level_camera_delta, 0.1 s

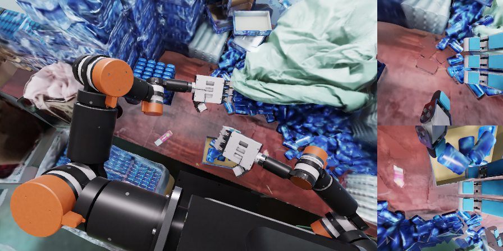R 202 863 177, 44 87 24, 46 1 -89, 43, tips -99 -58 140, -112 -130 143, -72 -126 131, -46 -142 128. L 95 844 424, -11 86 50, 91 -11 40, 42, tips -100 63 137, -102 120 137, -75 134 135, -45 144 128. Camera 939, 0 95 33, 100 0 0

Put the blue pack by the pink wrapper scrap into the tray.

R501502500500500500498t500500500i500500500m500500500r500499500 L500500500500500500502t500500500i500500500m500500500r500500500
